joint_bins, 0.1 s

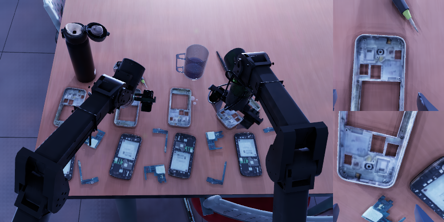R joints 3 131 116 -74 0 52, 446 -276 53, -2 0 -100, -75 -66 2, 72. L joints -32 145 136 -51 -12 -18, 527 18 54, 48 -8 -87, -18 -98 -1, 81. Camera 1 4 868, 51 -10 -86, -10 -99 6

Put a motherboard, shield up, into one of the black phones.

134 121 117 133 128 124 194 128 128 128 128 128 128 235
